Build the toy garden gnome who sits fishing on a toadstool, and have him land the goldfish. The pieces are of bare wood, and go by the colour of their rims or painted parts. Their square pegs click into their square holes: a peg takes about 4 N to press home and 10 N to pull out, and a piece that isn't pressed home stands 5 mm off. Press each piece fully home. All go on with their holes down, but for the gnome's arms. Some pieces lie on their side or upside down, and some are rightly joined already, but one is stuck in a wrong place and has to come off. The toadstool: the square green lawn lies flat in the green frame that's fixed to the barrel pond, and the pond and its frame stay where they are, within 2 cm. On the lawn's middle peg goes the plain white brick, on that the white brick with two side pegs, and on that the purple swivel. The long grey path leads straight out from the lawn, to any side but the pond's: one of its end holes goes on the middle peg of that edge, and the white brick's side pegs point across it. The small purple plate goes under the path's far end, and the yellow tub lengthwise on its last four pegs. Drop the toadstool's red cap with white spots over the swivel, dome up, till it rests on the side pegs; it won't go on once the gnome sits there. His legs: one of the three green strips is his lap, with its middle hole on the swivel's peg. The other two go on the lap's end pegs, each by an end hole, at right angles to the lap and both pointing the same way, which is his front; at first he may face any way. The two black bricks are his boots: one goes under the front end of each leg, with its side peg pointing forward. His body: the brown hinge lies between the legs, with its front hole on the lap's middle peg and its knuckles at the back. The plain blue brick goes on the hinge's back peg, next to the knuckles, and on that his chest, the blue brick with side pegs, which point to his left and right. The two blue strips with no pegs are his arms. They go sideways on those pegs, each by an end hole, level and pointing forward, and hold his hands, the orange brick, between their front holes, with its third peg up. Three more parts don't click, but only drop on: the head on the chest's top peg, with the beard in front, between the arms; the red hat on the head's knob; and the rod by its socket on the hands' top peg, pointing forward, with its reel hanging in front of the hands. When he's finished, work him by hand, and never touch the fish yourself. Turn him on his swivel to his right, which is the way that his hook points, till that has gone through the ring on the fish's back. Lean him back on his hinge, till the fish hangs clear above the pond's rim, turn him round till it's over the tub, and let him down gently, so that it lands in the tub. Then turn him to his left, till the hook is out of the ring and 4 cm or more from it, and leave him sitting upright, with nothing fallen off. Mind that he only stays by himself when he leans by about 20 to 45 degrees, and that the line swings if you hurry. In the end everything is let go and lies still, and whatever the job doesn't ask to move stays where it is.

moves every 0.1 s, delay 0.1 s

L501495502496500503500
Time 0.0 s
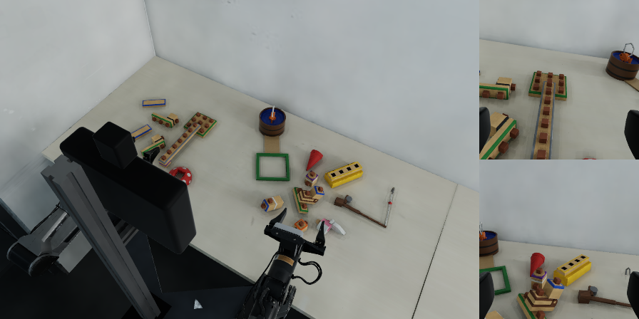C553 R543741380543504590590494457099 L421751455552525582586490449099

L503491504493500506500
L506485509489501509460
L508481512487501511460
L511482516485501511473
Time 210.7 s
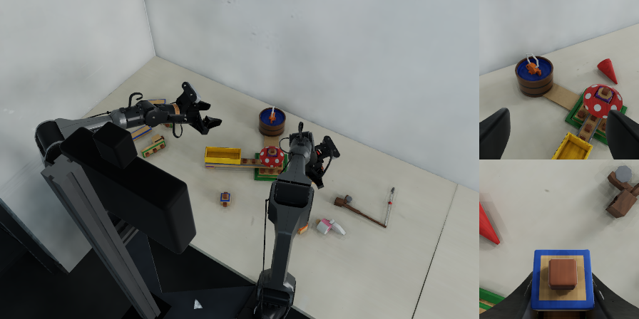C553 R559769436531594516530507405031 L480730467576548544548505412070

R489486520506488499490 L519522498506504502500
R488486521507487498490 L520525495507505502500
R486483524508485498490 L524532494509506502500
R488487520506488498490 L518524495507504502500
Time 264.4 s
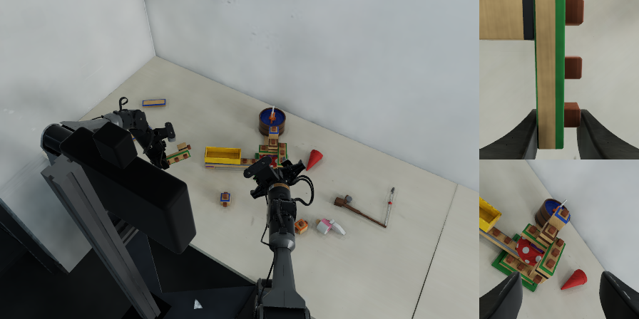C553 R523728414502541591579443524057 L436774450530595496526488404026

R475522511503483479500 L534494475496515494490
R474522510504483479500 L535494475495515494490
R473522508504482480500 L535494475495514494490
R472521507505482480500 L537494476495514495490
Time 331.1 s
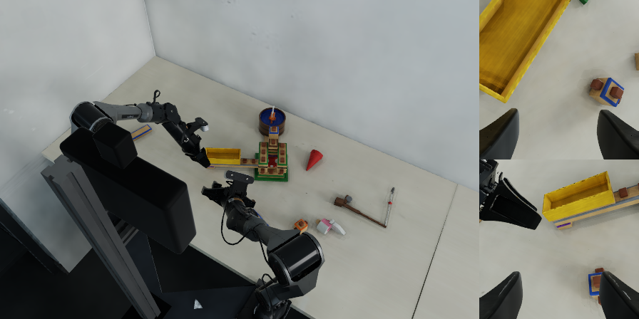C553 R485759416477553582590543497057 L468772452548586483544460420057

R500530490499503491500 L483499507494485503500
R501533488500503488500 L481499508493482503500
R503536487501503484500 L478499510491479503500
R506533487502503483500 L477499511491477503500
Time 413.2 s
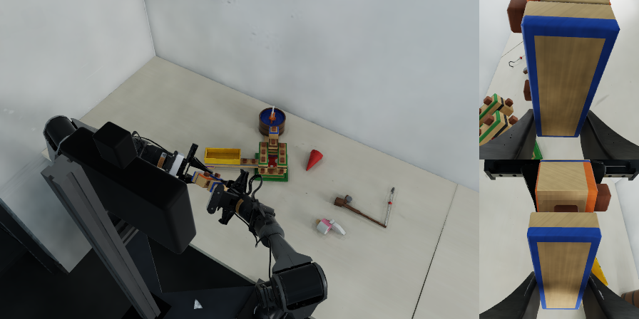C553 R485749410452545575541436565031 L476753421591533476460564435031

R496489499502499502490
R496489499503499503490
R496490499503499502490
R496490499503498502490
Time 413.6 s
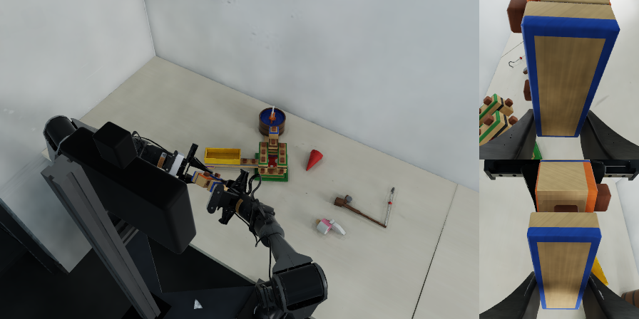C553 R485748410452546575541436565031 L476753421591533476460564434031

R495490499502498503490
R495490499502498503490
R495490499502498503490
R495490499502498503490
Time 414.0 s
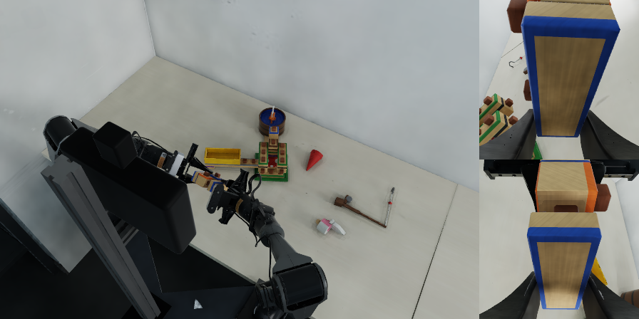C553 R485748410452546575540436565031 L476753421591532476460564434031

R495490499502499503490
R495490499503499503490
R495490499503498503490
R495489499502498503490
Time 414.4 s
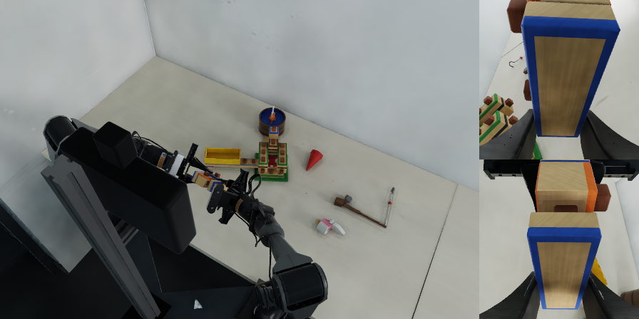C553 R485748411452546575540436565031 L476753421591532476460564434031

R495488499502498503490
R495488499502498503490
R495487498503498503490
R495487498503499503490
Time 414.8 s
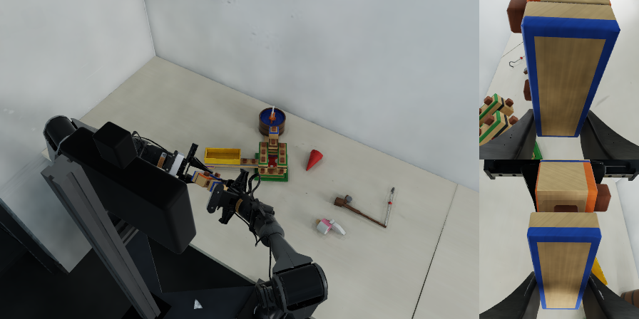C553 R485748410452546575540436565031 L476753421591532476460564434031

R495487498503498503490
R495487499503498503490
R495487499503498503490
R495487499503498503490
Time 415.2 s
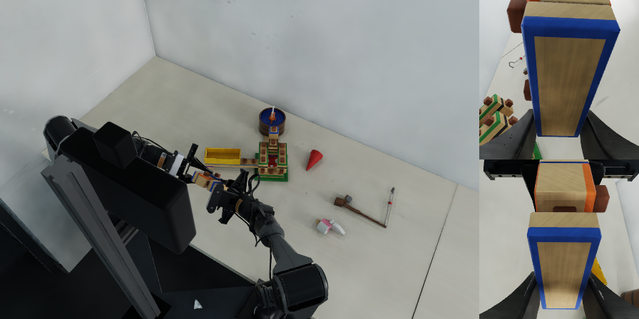C553 R485748410452546575540436565031 L476753421591532476460564434031

R495487499503498503490
R495487499503498503490
R495487499503498503490
R495487499503498503490
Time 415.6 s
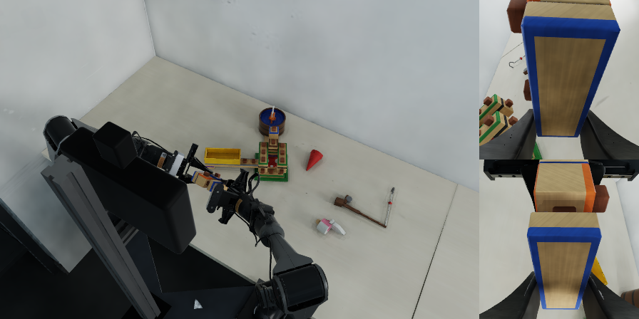C553 R485748410452546575541436566031 L476753421591532476460564434031

R495487499503498503490
R495487499503498503490
R495487499503498503490
R495487499503498503490
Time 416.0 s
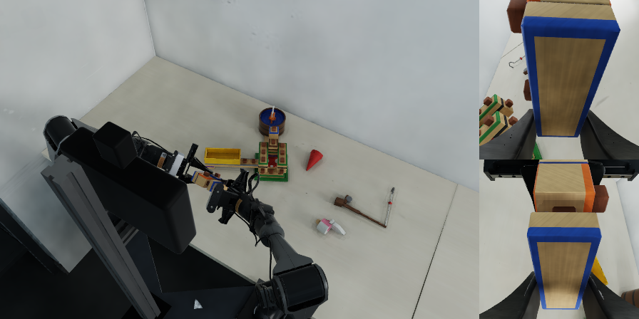C553 R485748410452546575541436566031 L476753421591532476460564434031

R495487499503498503490
R495487499504498503490
R495487499504498503490
R495487499504498502490
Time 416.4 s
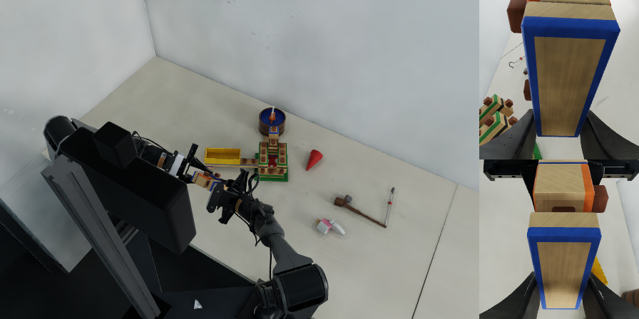C553 R485748410452546575541436566031 L476753421591532476460564434031

R495487499504498503490
R494486499503498503490
R494486499504498502490
R494485498504499503490
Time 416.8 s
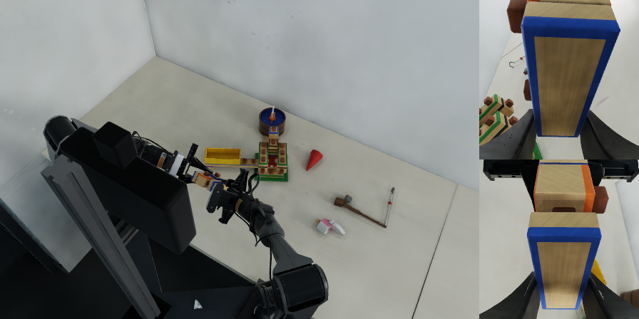C553 R485748410452546575540436565031 L476753421592532476460564434031

R494485498504498502490
R495486499503498503490
R499490500502500502490 L499503503
R499490500503500502490 L499503504
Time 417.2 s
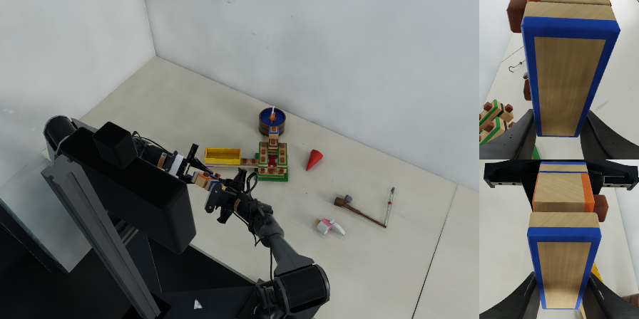C553 R483746410451545575540435565031 L476752420591531474460564435031

R499490500503500502490 L499503503
R499490500503500502490 L499503503
R499491499502500502490 L499503503
R499492499 L499503502
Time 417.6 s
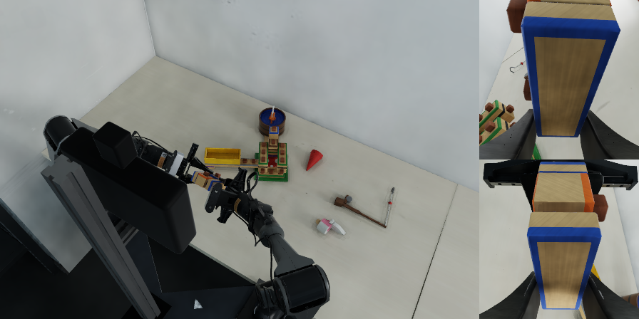C553 R483746410451545575540435565031 L476751420592530474460564435031

R499493499 L499505502
R499495500 L499506503
R499496500 L499506503
R499496500 L499506503
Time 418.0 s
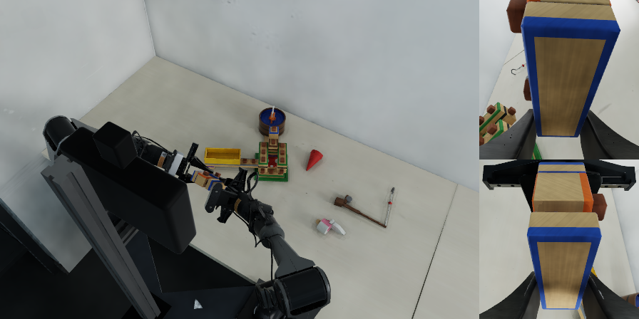C553 R483745410451544575540435564031 L476751420592530474461565435031

R499496500 L499505503
R499497500 L499505502
R499497500 L499505502
R499497501 L499504502
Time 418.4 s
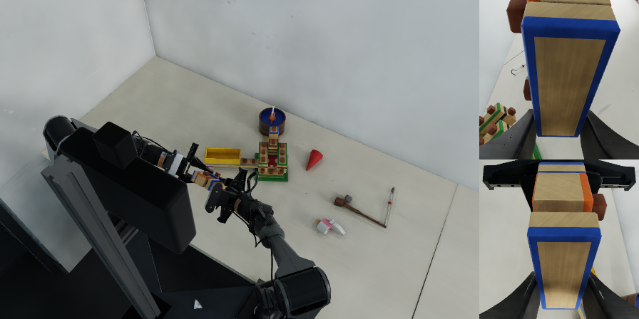C553 R483745410451544575540435564031 L476750420592529474461565435031

R499497501 L499504502
R499497501 L499504501
R499497500 L499503501
R499498500 L499503501
R499498501 L499503501
R499498500 L499503501
R499498500 L499503501
R499498500 L499503501
R499498500 L499503501
R499498500 L499503501
R499498500 L499503501
R497500501499501499490 L500502499
R495503501497502497490 L500502498500501501490
R492501501497501498490 L500500496500502500490
R488500501498498500490 L501497493500503499490
R486499499499496501490 L501496490500505498490
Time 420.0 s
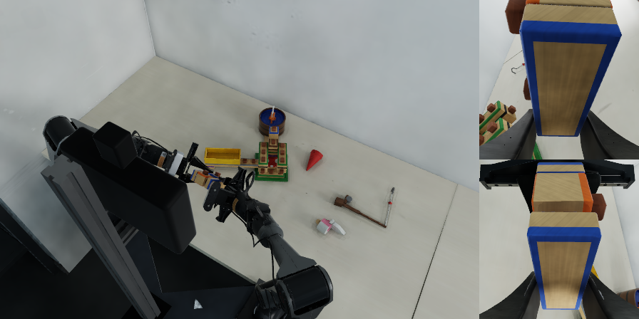C553 R483745410454546576541435564031 L476751420592530474461564434031

R484498498500494502490 L502494488500506497490
R484498498499497501490 L502494488500506497490
R485498498499499499490 L501494489501505497490
R486498498500494502490 L501494489501505497490
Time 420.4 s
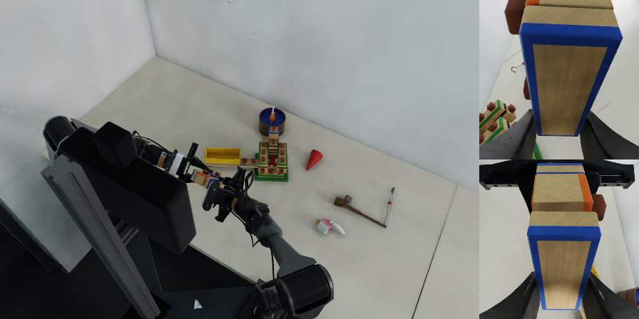C553 R483745411455546576542435564031 L476751420592530475461564434031

R487499498501489505490 L501495489500505498490
R487499498501491504490 L502495489500505497490
R486499496500496502490 L501495488501506497490
R487499496499497500490 L501494488501506497490
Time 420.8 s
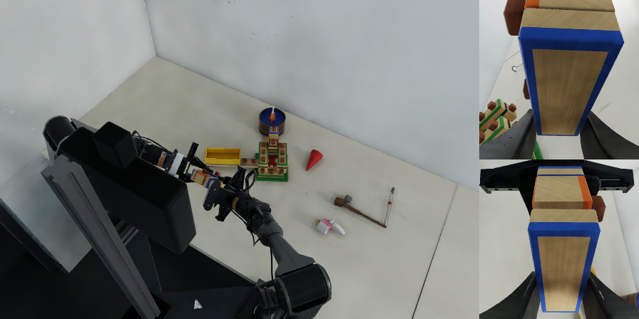C553 R482745411452545576541435564031 L476751421592530475461564434031

R488499497498496499490 L501494488501506497490
R488499497498495500490 L501494488500506497490
R488499496499496502490 L501494488500506497490
R491500497500497501490 L501496491501504498490
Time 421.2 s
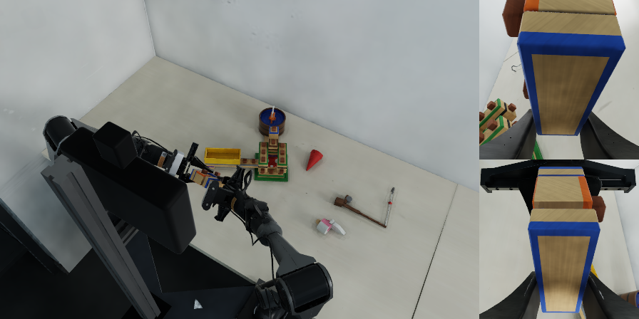C553 R482745411453546576541435565031 L476751421592530475461564434031

R494502498500498501490 L501497493500503499490
R497502498499499500490 L500499495501502499490
R500503499499500499490 L500500497501502500490
R502504499499501498490 L499501499501501500490
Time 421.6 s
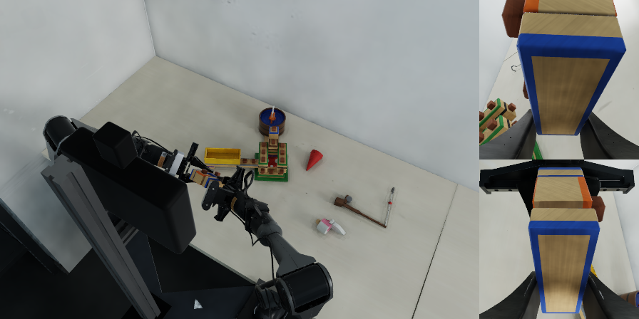C553 R482744411453545576541435564031 L476751421592530475461564434031

R502504500 L499501499
R502504500
R502504500 L499501498
R502504500 L499501498
R502504500 L499501498
R502504500 L499501498
R502504500
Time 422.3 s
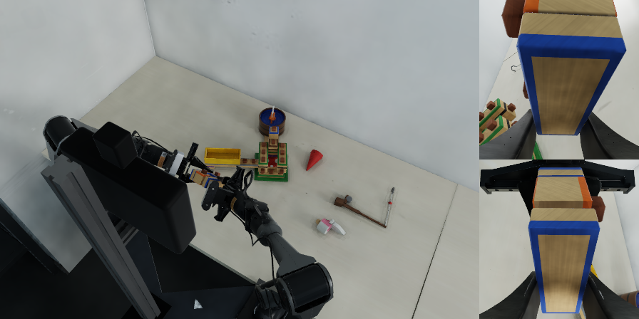C553 R482745411453546576541435564031 L476751421592530475461564434031

R502504500
R502503500
R501503500
R501502500
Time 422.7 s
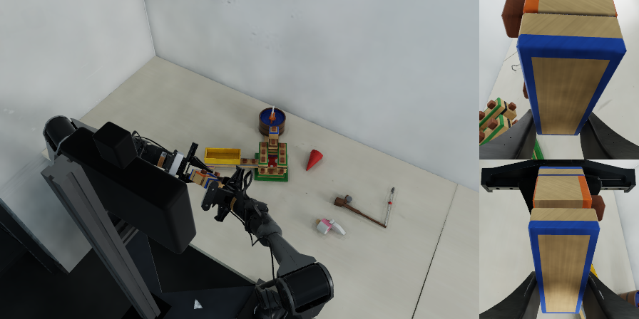C553 R482745411454546576540435564031 L476751421592531475461564434031

R501502500
R501502500
R501502500
R501502500
R501502500
R501502500
R501502500
R501502500
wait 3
R498501501500498501490 L500498499501499501490
R495501501501496502490 L499497497502498502490
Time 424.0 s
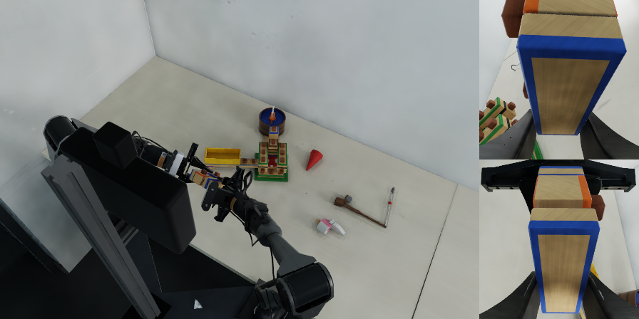C553 R482745411454546576541435564031 L476752421592531475461564434031

R493500502502494504490 L498494496502498502490
R491497503504493505490 L498492496502497502490
R487494502504493506490 L500489493501500500490
R484493501503493505490 L502487489500503497490
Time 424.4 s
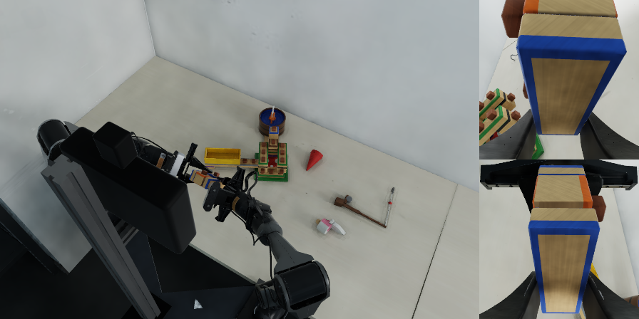C553 R482746411451544575540435565031 L475752421591536481461564434031

R482490499503492504490 L503484485499506495490
R480488498503491505490 L504481482499508493490
R479487498503491505490 L505479480498509492490
R478486498504491505490 L505478480498510492490
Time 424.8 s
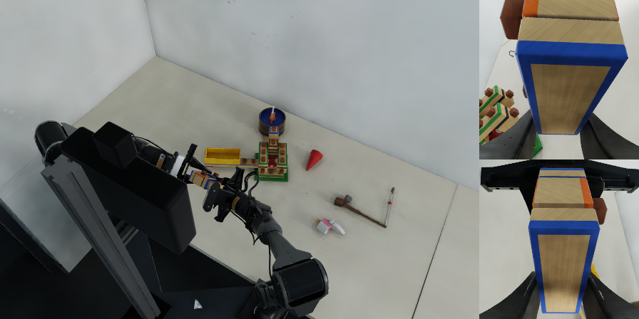C553 R481746411449543574540436565031 L475752421591538481460564434031

R479486498504492505490 L505478480498509492490
R480486498504492505490 L505478480498509491490
R480486498504492505490 L505478481498509491490
R480485498504492505490 L505477481498509491490
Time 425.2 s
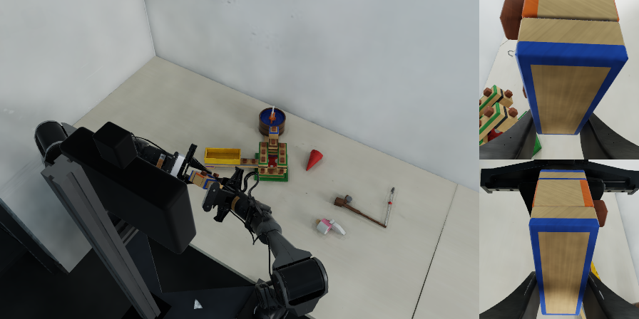C553 R480746411448543574540436565031 L475752421591538481460563434031

R485488499503493504490 L504482485499507493490
R488490499503495503490 L503485488499506494490
R490490499503495503490 L503486490499505495490
R492492500503496502490 L503488492499504495490
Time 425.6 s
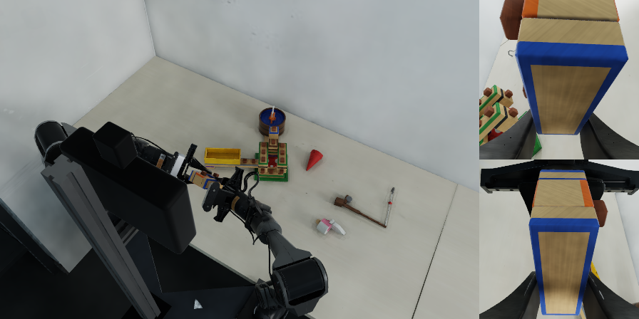C553 R480746411448543574540436565031 L475752421591538481460563434031

R494493500502497502490 L502489494499503496490
R496494500502497501490 L502491496500502497490
R496494501502498501490 L502492497500502497490
R498495501 L501493499500501497490
R500496501502499500490 L501495501500500498490
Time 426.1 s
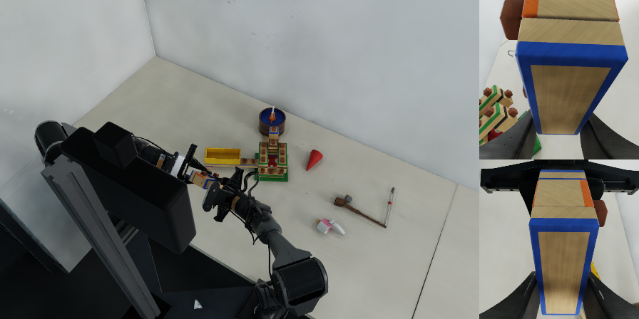C553 R480746411448543574540436566031 L475752421591538481460563434031

R500496501 L501495501
R499496501 L501495501
R499496501 L501495500
R499496501 L501495500
R499496501 L501495500
R499496501 L501495500
R499496501 L501495500
R499497501 L501496500
R499497500 L500496500
R499498500 L500497500
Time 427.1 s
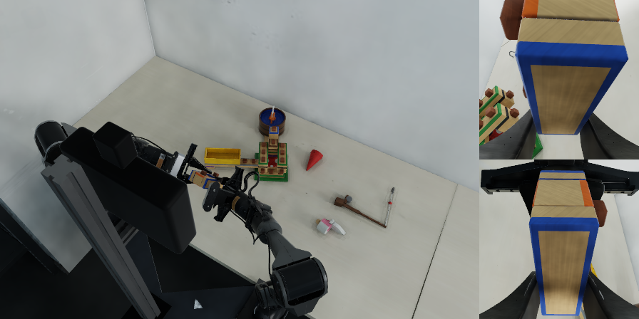C553 R480746411448542574540436565031 L475752421591537481460564434031

L500498500
L500498500
hold
hold
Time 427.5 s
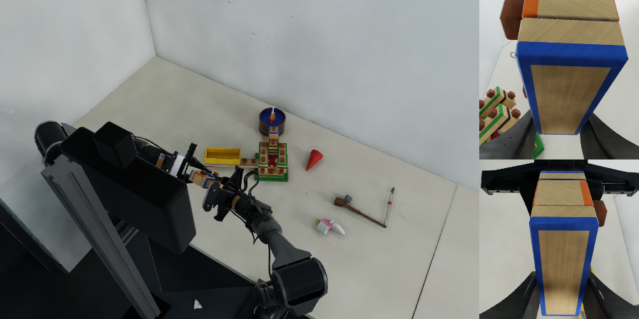C553 R480746412448542574540435565031 L475752421591537481460564435031

R500500500500500500519
R500500500500500500519
R500500500500500500516
R505510499497502498500 L501498500
R507513499496503497500 L501498500
